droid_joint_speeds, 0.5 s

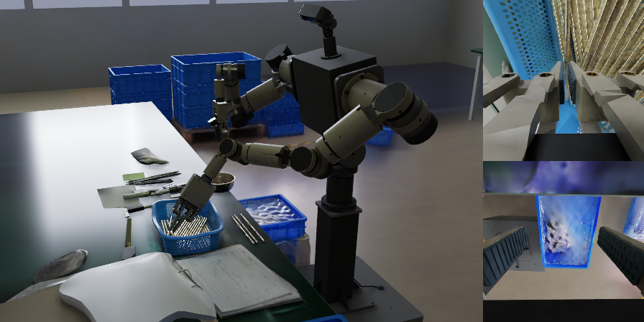R joints 155 -62 54 118 73 -131 -113, 282 -438 115, -1 4 -100, 2 -100 -4, 76. L joints -144 -113 151 -43 6 65 39, 631 131 48, 59 -2 -81, -78 25 -58, 5. Camera 967 1675 845, -32 -88 -34, -94 35 0

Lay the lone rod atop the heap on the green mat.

[0.00, 0.00, 0.00, 0.00, 0.00, 0.00, 0.00, 0.00, -0.01, -0.06, -0.07, 0.17, 0.05, -0.12, 0.01, 0.94]
